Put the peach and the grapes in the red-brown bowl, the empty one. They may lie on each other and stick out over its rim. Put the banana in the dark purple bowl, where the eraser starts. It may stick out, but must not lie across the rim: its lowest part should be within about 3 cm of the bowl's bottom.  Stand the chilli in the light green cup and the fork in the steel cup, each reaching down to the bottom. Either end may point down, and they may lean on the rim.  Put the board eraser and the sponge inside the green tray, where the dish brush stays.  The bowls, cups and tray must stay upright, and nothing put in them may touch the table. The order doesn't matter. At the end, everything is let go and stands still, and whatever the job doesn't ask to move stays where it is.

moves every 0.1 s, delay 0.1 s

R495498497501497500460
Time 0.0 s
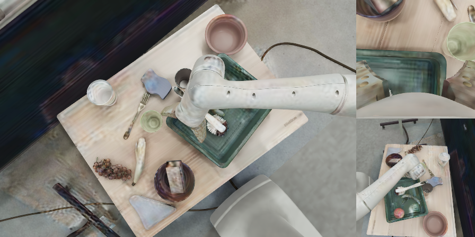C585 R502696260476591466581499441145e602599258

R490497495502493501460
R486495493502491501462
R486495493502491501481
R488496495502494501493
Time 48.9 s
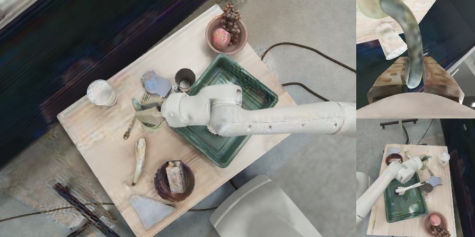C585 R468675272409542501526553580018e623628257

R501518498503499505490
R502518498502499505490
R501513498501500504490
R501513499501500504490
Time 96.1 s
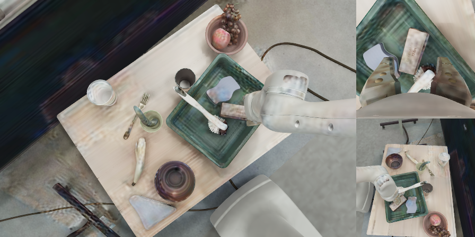C585 R558690274504600503485498599069e603548229

R496488491500495500500
R497487491501495499500
R497487491501495499500
R496487490500495499500
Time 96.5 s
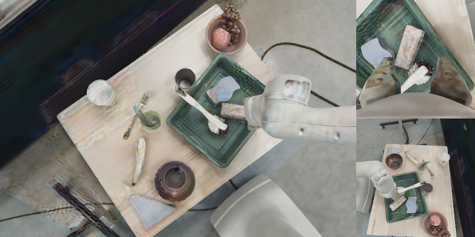C585 R557686271504600503480498598069e605546226

R497491492500496499500
R497492492501496499500
R496491490501495499500
R495490489500495499500
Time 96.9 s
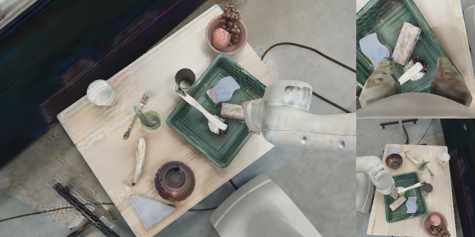C585 R556681267505600504473497596069e606544223

R495490489500495499500
R495490488500495499500
R495490488501494499500
R495491488501494500500
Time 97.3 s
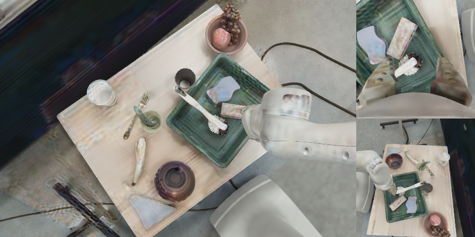C585 R554678263506600505467498595069e607542220

R497494493500497500500
R499498498
hold
hold
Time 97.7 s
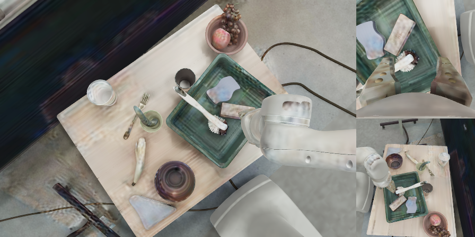C585 R553676261506600505464497593069e605542220

hold
R489503500501495499500e491503505
R461511501502483497500e469510519
R423523497503469494500e439522534
R389536486503458493500e410535541
R368547469504452493500e389547536
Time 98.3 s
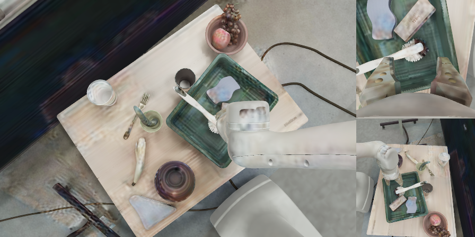C585 R527683262509599514431496572069e586550228

R362554453505451493500e380555523
R369557438506454494500e381560507
R387554432506461496500e395558493
R416545437504470496500e418549486
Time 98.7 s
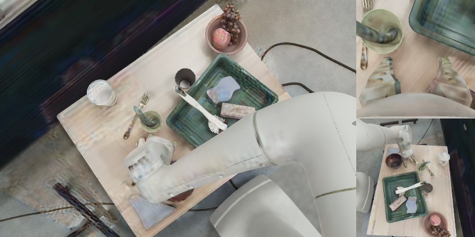C585 R475703243503596528401498516069e547569234

R451530457503482497500e449532488
R481515480501493499500e478514494
R496504495
hold
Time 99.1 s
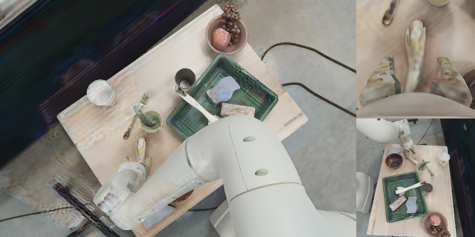C585 R463711232500595531400500500069e530579231

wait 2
R499506500
R499512501
R500516501
R500513501
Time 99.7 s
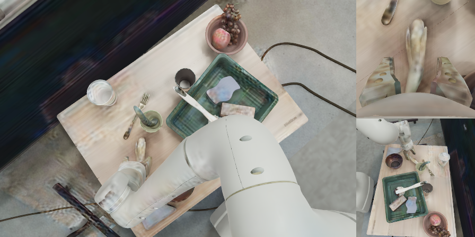C585 R463713232500595531400500500069e529581231

R500513501
R499514502
R500510501
R500508501
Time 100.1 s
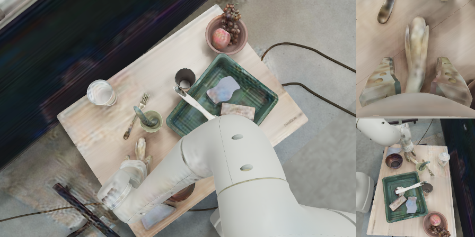C585 R463719233500595531400500500069e527584232

R500509501
R500507501500499500460
R500503500500499500460
R500500500500500500460
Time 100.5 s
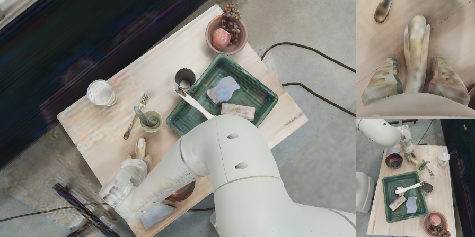C585 R463721233500595531400500500036e526585232

R500500500500500500465
R500500500500500500473
R500500500500500500474
R500500500500500500474
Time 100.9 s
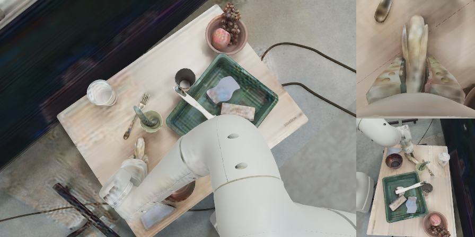C585 R463721233500595531400500500026e526585232

hold
R500496500
R500491500
R500486500
R501484500
R502485501
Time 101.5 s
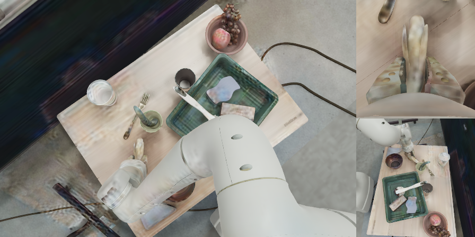C585 R462717233500595530400500500026e528583232

R503485500498501500490
R503485499496502500490
R503484500496502501490
R502483500496502501490
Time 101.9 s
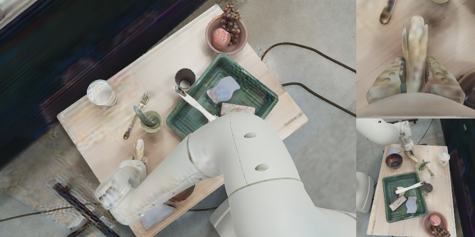C585 R463712232501596527400500501026e531580232

R502484500495502501490
R501485500496502501490
R504486499497502500490
R505486497497502500490
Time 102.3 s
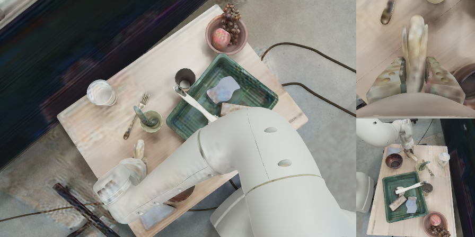C585 R465706231501598521400500503026e537577234

R506486497496502501490
R507486497496502501490
R508486497496502500490
R507486496497502500490
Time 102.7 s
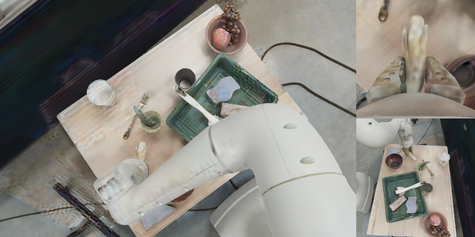C585 R466701229501599515400500506026e541574235

R507487497497502500490
R509488495497501500490
R510489495497501500490
R510490494496502500490
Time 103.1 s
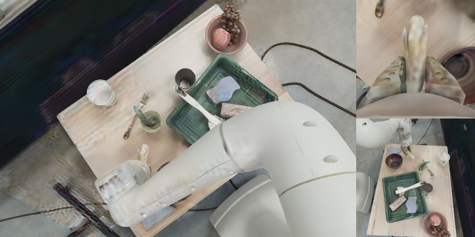C585 R469696227501599510400500508026e546571236

R511490494496502500490
R511490495497501500490
R510489494497501501490
R510490494496502501490
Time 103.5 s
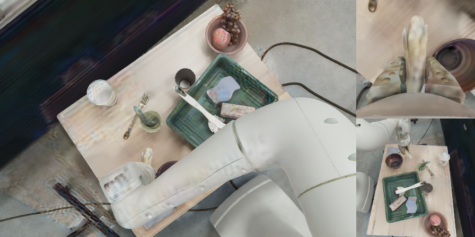C585 R473692224501600505400500510026e551569236

R507494497
R503498501
hold
hold
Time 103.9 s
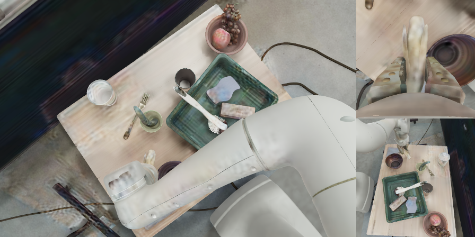C585 R474691223500600503401500511026e554568237

R506498496498501500490
R510496493496501501490
R512494492496502501490
R513494493496502501490
R510495493496502502490
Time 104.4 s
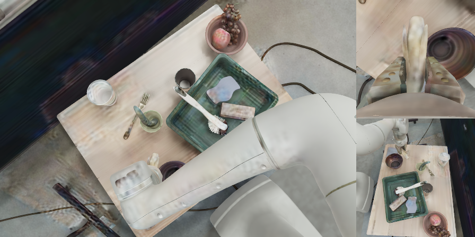C585 R478689220499600496401500513026e558567237

R511496494496502502490
R512497493496502501490
R513498493496502501490
R513498492496502501490
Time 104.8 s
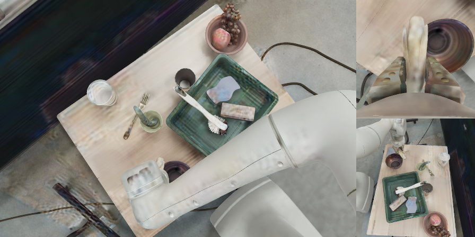C585 R482688217497600491401499515026e563566238

R512498493496502501490
R511501493496502502490
R512504493496502502490
R514505493496503501490
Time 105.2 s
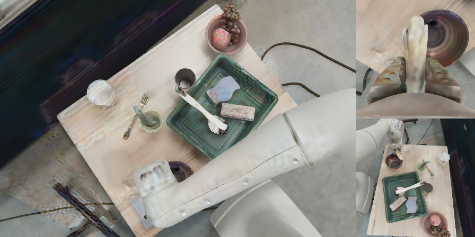C585 R487688213494599485402497518026e569565239

R513505492495503501490
R511504493496502501490
R510508495496501501490
R508511495496502501490
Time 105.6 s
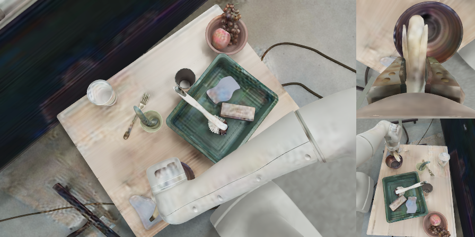C585 R490690210491597479402496521026e573566241

R509514495495502500490
R509514495495502501490
R508512496496502501490
R507512497496502501490
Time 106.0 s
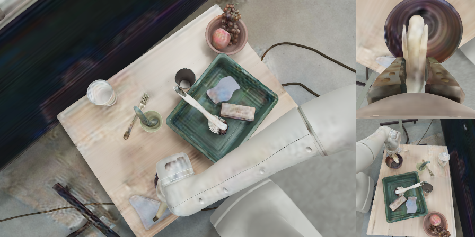C585 R493695208489596473403496524026e574569243

R504514497496502501490
R505516498496502500490
R505516498496502501490
R505512499497502501490
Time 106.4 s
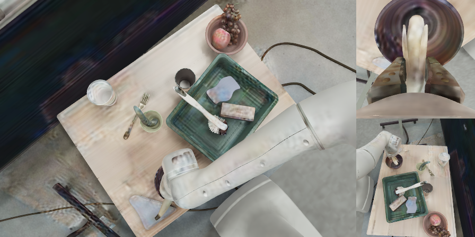C585 R493699207487594469404495527026e575573246

R505513500
R503514499
R503514499
R502513498
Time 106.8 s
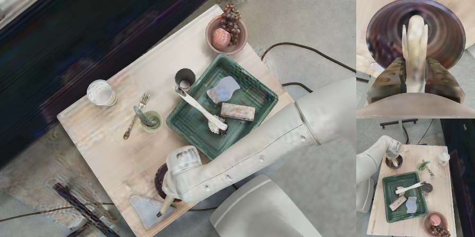C585 R495704207486593467404495528026e575576248

R501513499
R502508498500499499520
R502503498500499499520
R501501499500500500517
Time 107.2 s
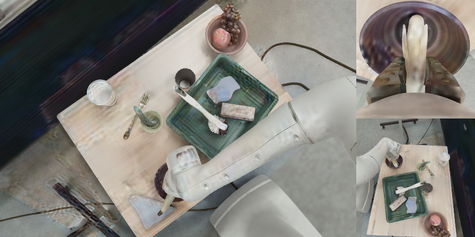C585 R495707207486593467404496528043e573578248

hold
hold
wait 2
R501496501
R501491502
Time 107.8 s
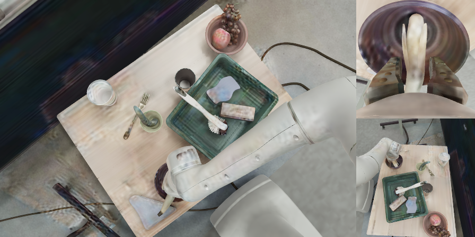C585 R495707207486593467404495528045e573577248

R501486503501500499500
R500484504
R498483504502500499500
R498487504
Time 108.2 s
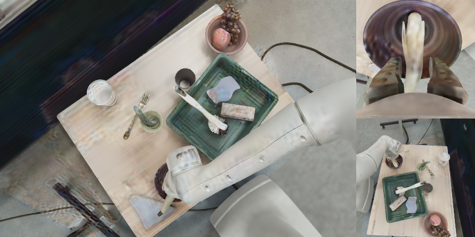C585 R496703208487594468404497528045e575575247

R496486503502500499500
R496486504504500497500
R495484505505500497500
R494484504505500498500
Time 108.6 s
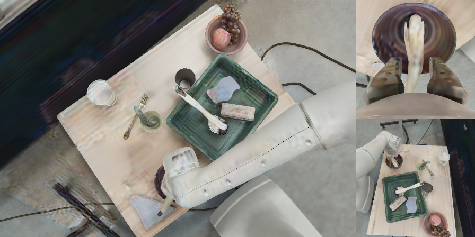C585 R495698210490596472404499528045e575571245

R495484505505501497500
R495485505504500497500
R495486504504500498500
R493487506504500498500
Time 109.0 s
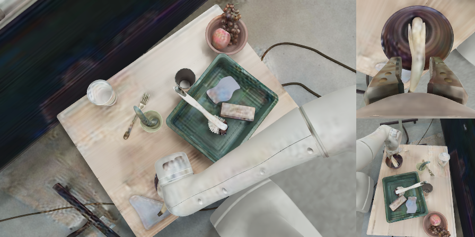C585 R494692212495598478404501529045e573567241

R491488507504500498500
R490488507504500497500
R491488507504500497500
R490487506504500498500
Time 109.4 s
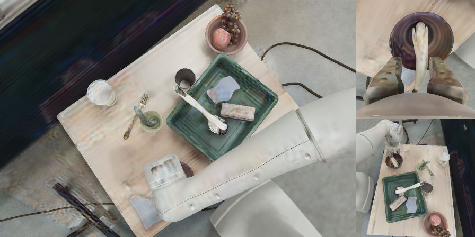C585 R491688215499599484405504529045e571564239

R491488506504500498500
R490488506504500497500
R492490505504500498500
R494494502
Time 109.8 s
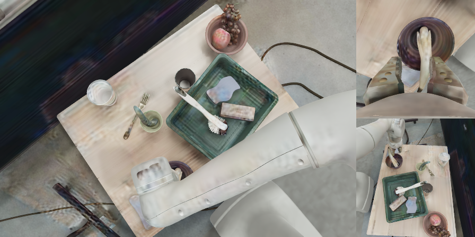C585 R489684217502599489405505530045e568563237

R498497501
R499499501
R499499500
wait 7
R494504507501501499500e492505502
R479519525506502497500e472516505
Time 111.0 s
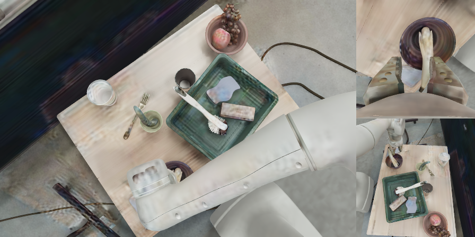C585 R487683219502600491405505531045e563565237

R463539545512504493500e444532507
R452555559518504490500e422547503
R447561567524504489500e411556494
R448558567529504489500e410559483
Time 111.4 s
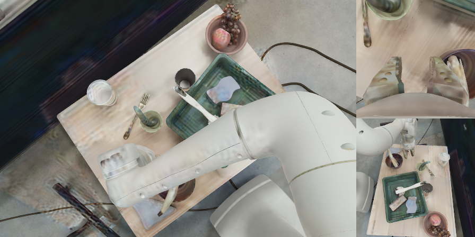C585 R470700245514598517408506539045e541578237

R452546559530503490500e418557475
R460531542525501493500e436548473
R474518523516500496500e460531480
R490509507506499498500e483514490
